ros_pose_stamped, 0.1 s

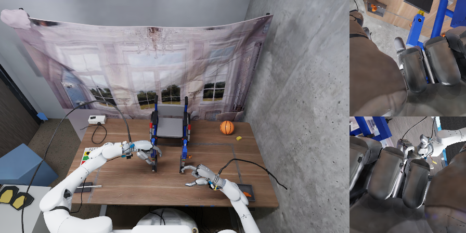R 352 -104 268, -11 92 -37, -89 -26 -38, 67, tips -64 -118 236, -60 -198 237, -25 -138 135, -4 -141 131, 14 -147 123. L 455 66 279, -35 -53 -77, 81 -59 4, 55, tips -67 130 222, -67 198 223, -30 148 124, -9 149 120, 11 155 112. Camera -74 -9 1244, 67 -3 -74, -1 -100 3
right_pose: {position: {x: 0.3523, y: -0.1043, z: 0.2680}, orientation: {x: -0.722, y: 0.405, z: 0.333, w: 0.453}}
right_gripper: {position: 0.0672}
right_thumb: {thumb_x: -0.0636, thumb_y: -0.1176, thumb_z: 0.2359}
right_index: {index_x: -0.0602, index_y: -0.1978, index_z: 0.2366}
right_middle: {middle_x: -0.0251, middle_y: -0.1383, middle_z: 0.1350}
right_ring: {ring_x: -0.0045, ring_y: -0.1407, ring_z: 0.1311}
right_little: {little_x: 0.0145, little_y: -0.1473, little_z: 0.1229}
left_pose: {position: {x: 0.4547, y: 0.0659, z: 0.2786}, orientation: {x: 0.841, y: 0.422, z: -0.293, w: 0.168}}
left_gripper: {position: 0.0553}
left_thumb: {thumb_x: -0.0673, thumb_y: 0.1301, thumb_z: 0.2217}
left_index: {index_x: -0.0665, index_y: 0.1982, index_z: 0.2229}
left_middle: {middle_x: -0.0301, middle_y: 0.1477, middle_z: 0.1235}
left_ring: {ring_x: -0.0090, ring_y: 0.1489, ring_z: 0.1201}
left_little: {little_x: 0.0105, little_y: 0.1548, little_z: 0.1124}

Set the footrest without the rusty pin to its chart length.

right_pose: {position: {x: 0.3561, y: -0.0870, z: 0.2713}, orientation: {x: -0.809, y: 0.348, z: 0.244, w: 0.405}}
right_gripper: {position: 0.0700}
right_thumb: {thumb_x: -0.0636, thumb_y: -0.1178, thumb_z: 0.2360}
right_index: {index_x: -0.0600, index_y: -0.1975, index_z: 0.2366}
right_middle: {middle_x: -0.0251, middle_y: -0.1384, middle_z: 0.1349}
left_pose: {position: {x: 0.4497, y: 0.1144, z: 0.2582}, orientation: {x: 0.763, y: 0.473, z: -0.385, w: 0.216}}
left_gripper: {position: 0.0582}
left_index: {index_x: -0.0662, index_y: 0.1975, index_z: 0.2229}
